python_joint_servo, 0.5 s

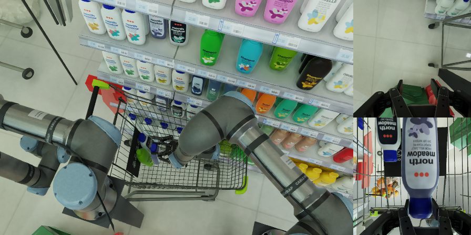R joints -36 -184 -79 -117 -134 -14, 324 235 -407, -17 96 -23, -98 -18 0, 48. L joints 0 -177 -116 23 88 81, 140 684 -441, 3 1 -100, 16 -99 0, 62. Camera -52 2 1022, 37 11 -92, 29 -96 0
right.servo_j([-0.625, -3.203, -1.371, -2.041, -2.347, -0.239])
right.gripper.move(0.048)
left.servo_j([0.004, -3.082, -2.018, 0.393, 1.536, 1.410])
left.gripper.move(0.062)

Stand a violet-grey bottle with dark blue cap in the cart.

right.servo_j([-0.491, -3.376, -1.105, -2.290, -2.389, -0.348])
right.gripper.move(0.009)
